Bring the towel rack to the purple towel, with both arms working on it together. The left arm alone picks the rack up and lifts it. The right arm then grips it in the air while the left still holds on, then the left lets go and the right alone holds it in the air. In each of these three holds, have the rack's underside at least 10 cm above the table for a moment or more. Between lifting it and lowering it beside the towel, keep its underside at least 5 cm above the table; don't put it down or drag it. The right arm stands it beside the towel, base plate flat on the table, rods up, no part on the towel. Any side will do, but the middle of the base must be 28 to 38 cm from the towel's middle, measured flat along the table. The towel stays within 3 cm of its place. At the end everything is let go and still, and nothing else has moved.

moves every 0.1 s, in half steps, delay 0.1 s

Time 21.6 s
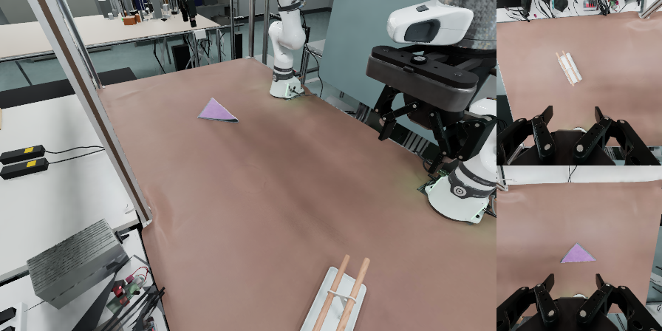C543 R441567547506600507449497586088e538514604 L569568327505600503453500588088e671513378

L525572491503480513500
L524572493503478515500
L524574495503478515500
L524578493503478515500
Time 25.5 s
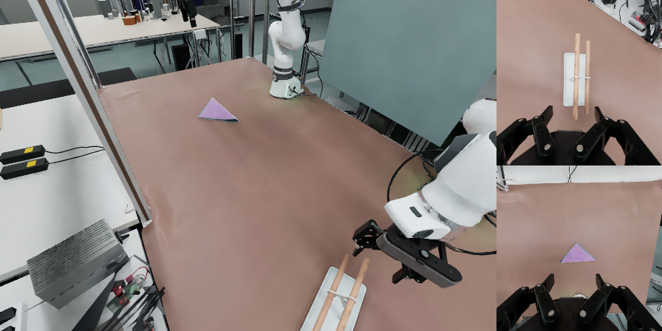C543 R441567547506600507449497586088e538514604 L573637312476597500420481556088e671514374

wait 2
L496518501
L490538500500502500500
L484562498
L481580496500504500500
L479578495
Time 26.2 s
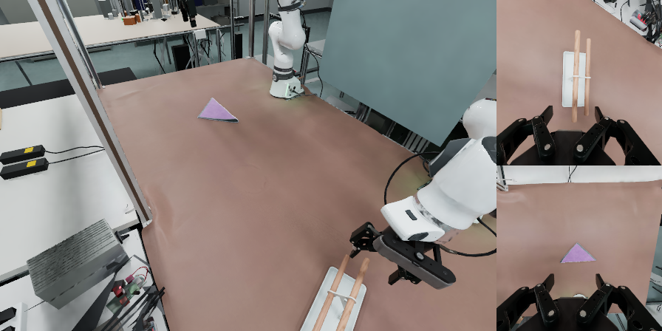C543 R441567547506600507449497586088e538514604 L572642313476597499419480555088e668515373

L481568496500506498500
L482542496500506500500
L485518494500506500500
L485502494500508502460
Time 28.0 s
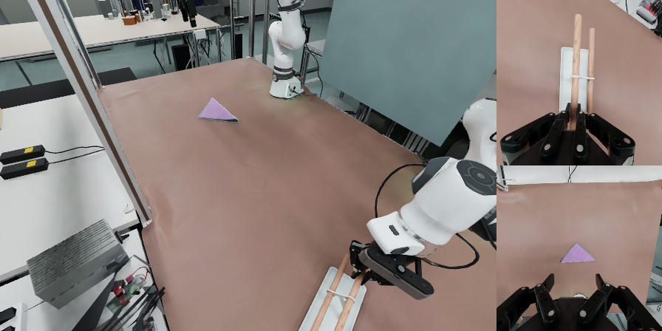C543 R441567547506600507449497586088e538514604 L570652312476597499420480557016e661518368

L498474500
L497450503
L494424515502506498490
L494404527500512500490
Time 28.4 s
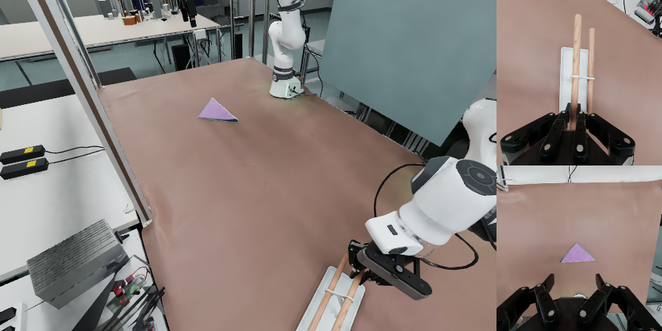C543 R441567547506600507449497586088e538514604 L568650312476597500421480558016e662518369

L499406531500514500490
R507502487498494500500 L498408543498524500490
R516506475494488499500 L498416553497534497490
R519506470492486498500 L498430553497534497490
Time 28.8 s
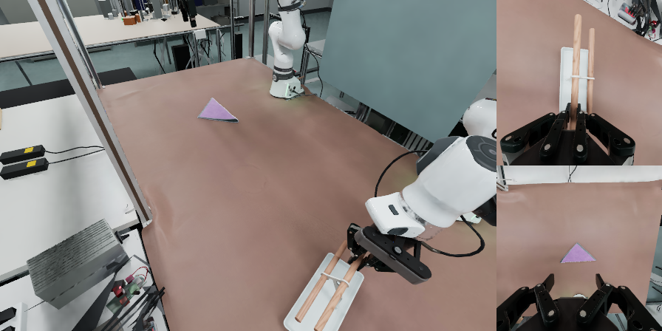C543 R441567547506600507448497585088e538514603 L565639317475597504426478564016e666515373

R529510453488480499500 L492434560497536497490
R539512439484474498500 L489438565496538499490
R542512442484474498500 L489446559496534499490
R552512436482470498500 L487448567498536500490
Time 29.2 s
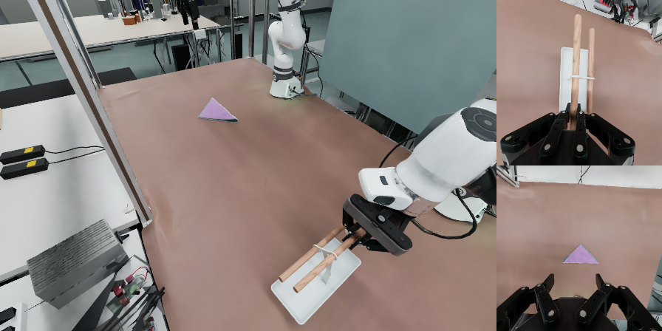C543 R444569540506600504440500580088e539514603 L562631326476597508440479577016e670514376

R559510431480468499500 L483448572498538500490
R557508439480470499500 L487454565498534498490
R561508438480468499500 L484454570498536500490
R564508435478466499500 L481456574498538500490
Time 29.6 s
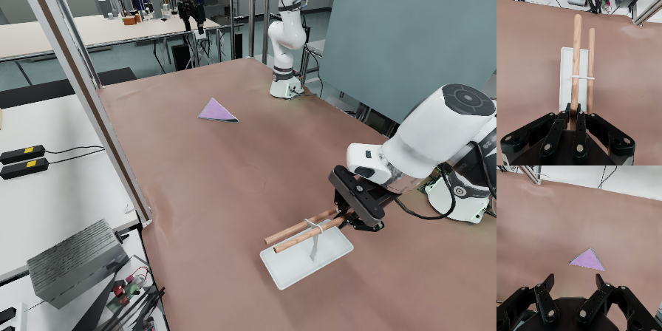C543 R449572530507600498429506570088e540514603 L558625337479597512456480588016e671513379

R559508442480470497500 L485462566500534500490
R559510440480468497500 L482462572500536500490
R562512434478466499500 L481464576500538500490
R557510441480470499500 L482466568500534500490
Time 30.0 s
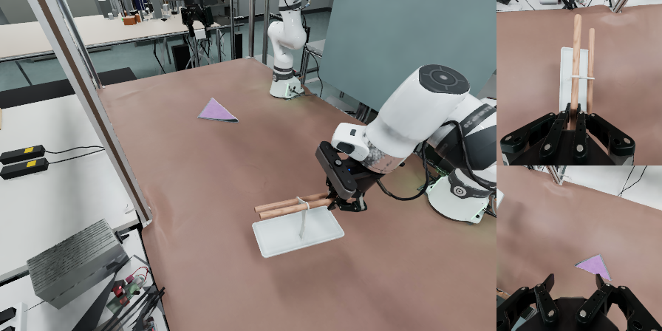C543 R456574520509599491418513556088e542514603 L554621348482597515475480595016e671513380

R559510438480468499500 L479468573500534500490
R562510436478466499500 L476472577500536500490
R557506441480470497500 L477476566500532498490
R557508439480470497500 L474478570500534498490
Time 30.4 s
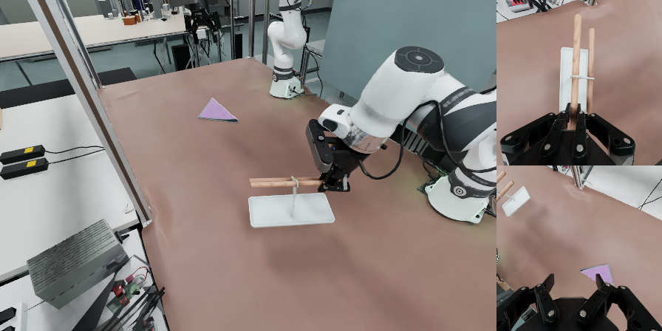C543 R463577510512598484410518541088e543514602 L551618360484597518494480598016e670513382

R558510435478468499500 L469482573500538498490
R553510438480470499500 L471486563500534498490
R554514436480468497500 L468488567500536498490
R557516431478466497500 L465488570500538498490
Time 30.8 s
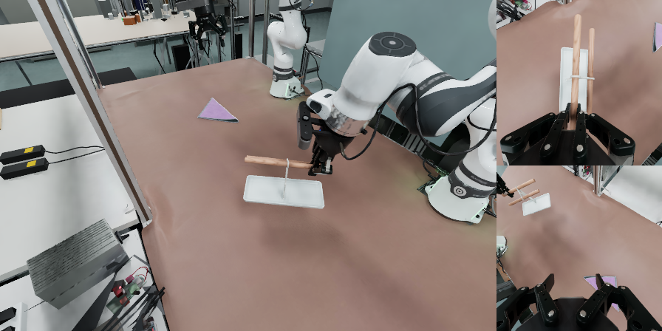C543 R470579501516596478405521524088e544514601 L547615372488597521512480597016e667514382

R548514435480470497500 L470488561500534498490
R547518429480468497500 L466488566498534498490
R550520425478466497500 L466490568498538498490
R545520430481470496500 L470490559497534497490
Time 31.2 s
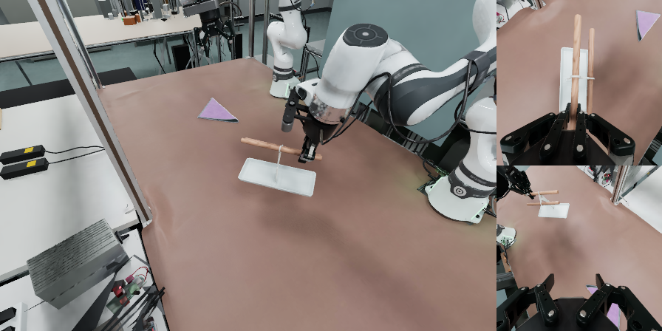C543 R477581491520594473403523506088e543514600 L542614384492597525531479593016e663515382

R547522429481470496500 L468492560495536497490
R548522425479468495500 L466494560494538499490
R545518430480470497500 L468494550492534498490
R546518426480468497500 L467496554492536498490
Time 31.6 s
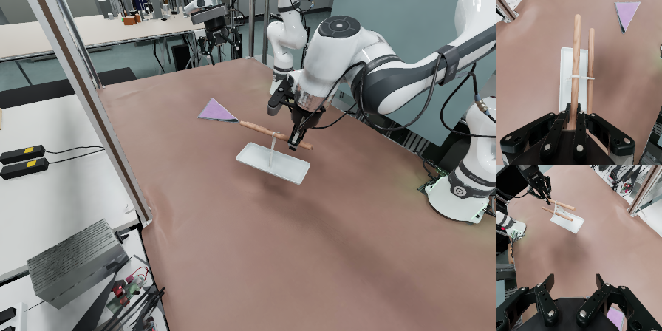C543 R484585482526591469404524489088e541515596 L538613396496596527548478585016e658517383

R548518423478466497500 L464496557492538498490
R543514428481470496500 L468496550492536498490
R544518424479468495500 L465496556492536498490
R542520423479468495500 L463498553492536498490
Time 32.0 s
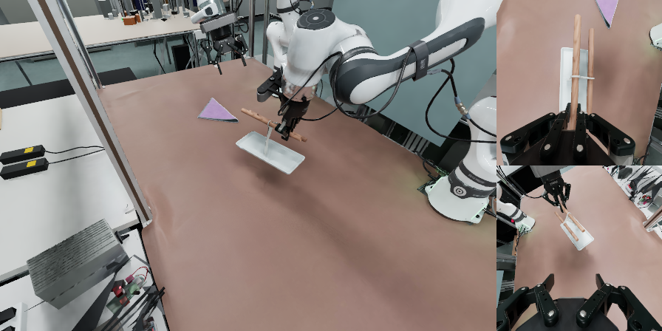C543 R491590473532589467407523471088e539516593 L534612408501596527564478574016e651520383

R540518425479470495500 L464498551492536498490
R534520432482476496500 L466498541492530498490
R528516441487484495500 L471500530492524498490
R524512450489488495500 L475500519492520498490
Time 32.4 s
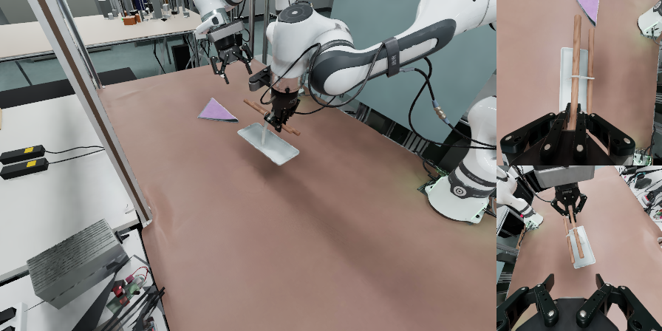C543 R497595465538586466412521457088e536519588 L530612418506596527576478561016e644525384

R520508457491492496500 L479498510492516498490
R519504463491494496500 L483498504490512498490
R516500467491494496500 L485496501490510500490
R515500469491494496500 L487498501490510500490
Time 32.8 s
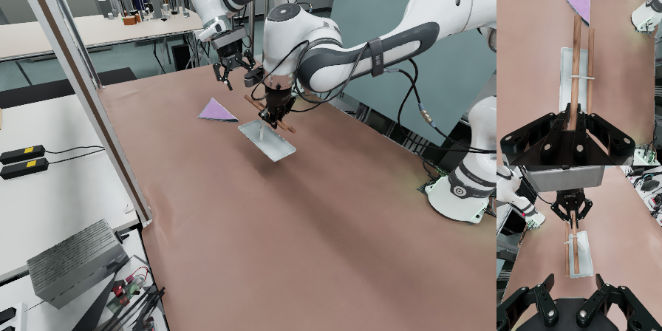C543 R499598462539585466414521453088e534520586 L527612423508596527581478555016e640528384

R515500471491496496500 L489498502492510500490
R513500468491496496500 L489498502492508500490
R513498472493496496500 L490498498492506500490
R510496476493496496500 L492498492490504500490
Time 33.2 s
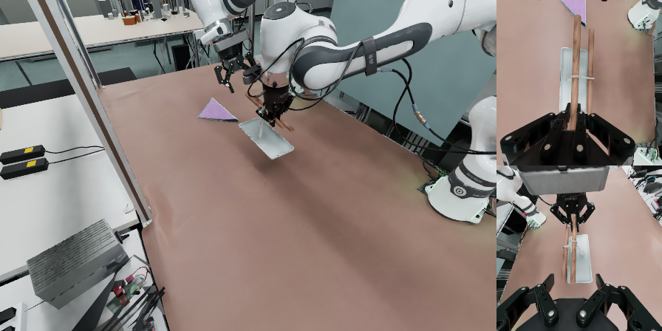C543 R501600460540585466415521451088e534521585 L526612425509596526583478551016e638529385

R507492477493498496500 L493498486490502498490
R507490479492498498500 L495498485490502498490
R506488481492498498500 L496498483490502500490
R506488481493498496500 L495500485490500500490
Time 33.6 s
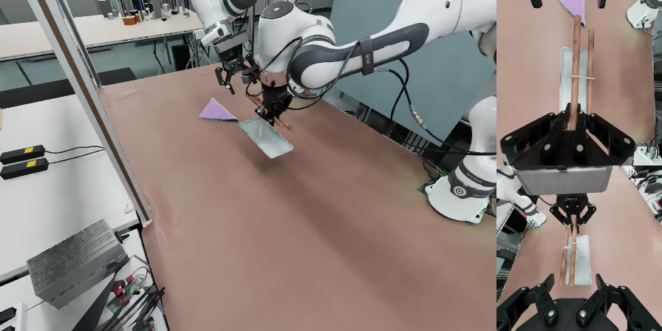C543 R501600459541585466416520450088e534521584 L526612426510596526584478550016e637530385

R506488483495500497500 L497500485490500500490
R506488483495500497500 L497500485490500500490
R506488483495500497500 L497500485490500500490
R506490483495500497500 L497498485490500500490
R506490483495500497500 L495498485492500500490
R506492485 L496498489494498499490
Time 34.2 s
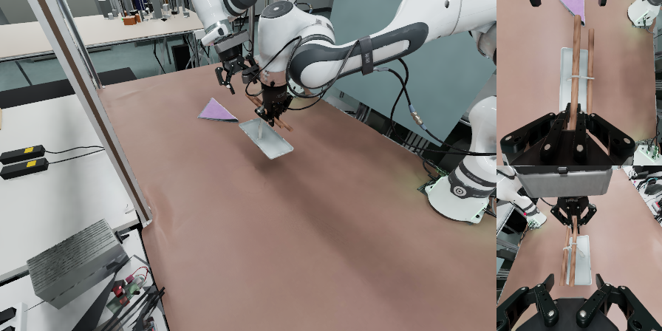C543 R501600459541584465416520450088e534521584 L526612426510596525584479549016e637530385

R505492487 L496500489494498499490
R503492486 L498500489494498499490
R502494490 L498500489494498499490
R502496492 L498498489494498499490
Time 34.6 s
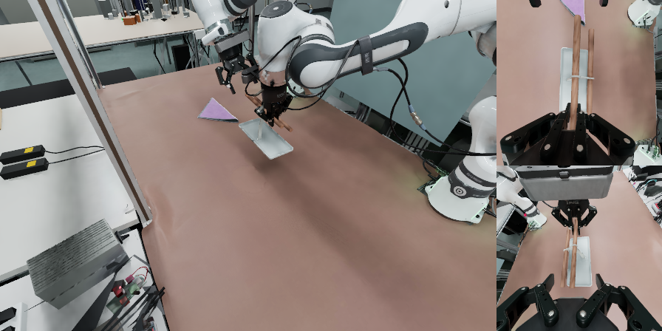C543 R502599458541584464416520450088e534521584 L525612425510596525584479549016e637530385

R502498492 L498498489494498499490
R502498492 L498498489494498499490
R502498492 L498498489494498499490
R502496492 L498498489494498499490
R502496492 L498498491
R501496494 L499500496
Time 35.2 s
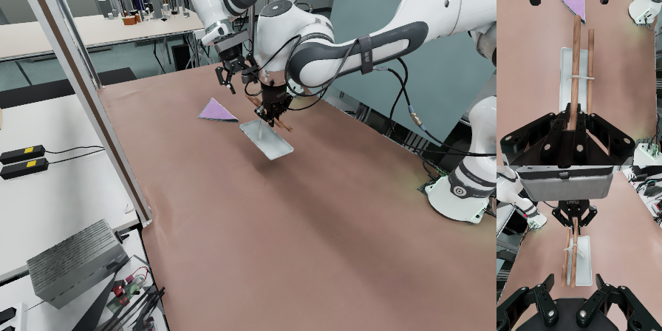C543 R502599458541584464416520450088e534521584 L525612424510597523585479549016e637530385

R501498494
R501498496
R499498496
hold
